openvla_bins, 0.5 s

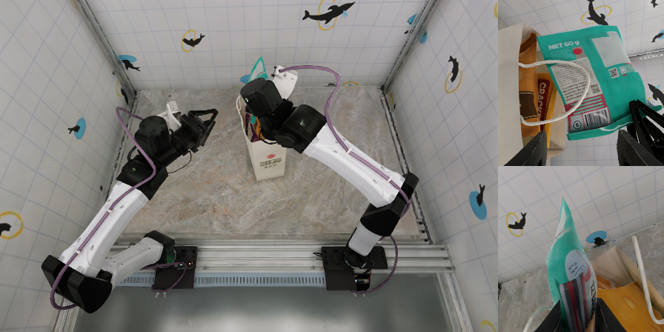R 44 -195 729, -5 -61 79, 91 30 29, 17. L -99 -129 739, 63 -60 49, 26 -44 -86, 44. Camera 943, -3 -49 -87

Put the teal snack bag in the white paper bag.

119 149 158 121 146 111 38 128 128 128 128 128 128 117
